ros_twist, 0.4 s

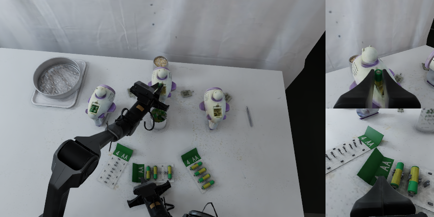R 209 50 12, 72 43 -54, 52 -85 1, 0. L 549 26 150, 88 -43 -19, -44 -90 0, 13. Camera 14 -20 1003, 46 2 -89, 9 -100 2

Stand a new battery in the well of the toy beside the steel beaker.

right_twist: {linear: {x: 0.000, y: 0.000, z: 0.000}, angular: {x: 0.01, y: 0.01, z: -0.02}}
right_gripper: {position: 0.000}
left_twist: {linear: {x: 0.000, y: 0.002, z: -0.003}, angular: {x: 0.01, y: 0.00, z: 0.00}}
left_gripper: {position: 0.025}
